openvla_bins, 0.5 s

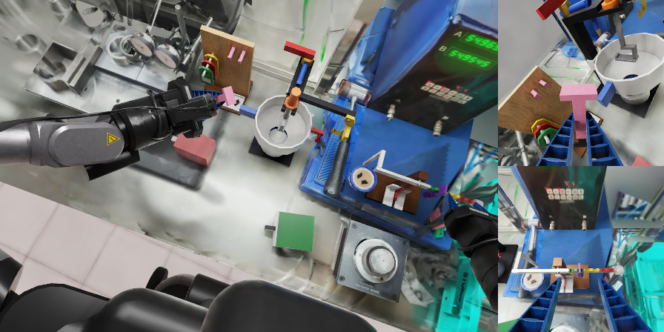R 395 69 613, 19 -46 87, 95 33 -3, 49. L -69 -148 735, 73 -37 57, 29 93 24, 14. Camera 882, 6 -26 -96

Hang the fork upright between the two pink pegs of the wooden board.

128 128 128 128 128 128 126 134 109 136 125 154 62 0
